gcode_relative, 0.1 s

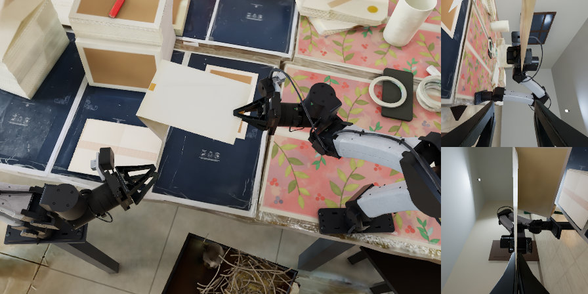R 199 -95 252, 4 100 3, 1 3 -100, 2. L 59 107 233, 50 -86 -1, 0 -1 100, 44. Camera -256 -29 1026, 43 -2 -90, -3 -100 1

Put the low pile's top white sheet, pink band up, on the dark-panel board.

T1 G91 G1 X-0.4 Y0.3 Z0.5 A0.0 B0.0 C0.0 S0.0
T2 G91 G1 X0.0 Y0.0 Z0.0 A0.0 B0.0 C0.0 S44.1
